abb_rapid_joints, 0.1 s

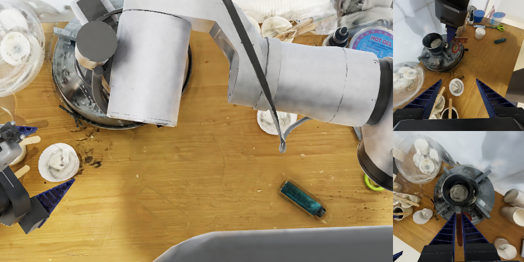R joints -73 -14 61 -85 -49 81 -41, 385 109 121, 29 25 -93, 52 -85 -6, 15. L joints 24 49 8 -130 80 54 138, 271 213 132, 43 -61 -67, -82 -57 0, 88. Camera 148 19 880, 19 -1 -98, -5 -100 0
T_ROB_R: MoveAbsJ [-73.1,-14.0,61.1,-85.0,-48.9,80.9,-40.7], vmax, fine, tool0;
T_ROB_R: g_MoveTo 15.0;
T_ROB_L: MoveAbsJ [24.4,49.4,8.2,-130.1,79.8,54.2,138.0], vmax, fine, tool0;
T_ROB_L: g_MoveTo 88.3;

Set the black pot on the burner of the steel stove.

T_ROB_R: MoveAbsJ [-72.7,-14.1,61.4,-84.3,-48.6,79.8,-41.2], vmax, fine, tool0;
T_ROB_R: g_MoveTo 0.1;
T_ROB_L: g_MoveTo 89.2;
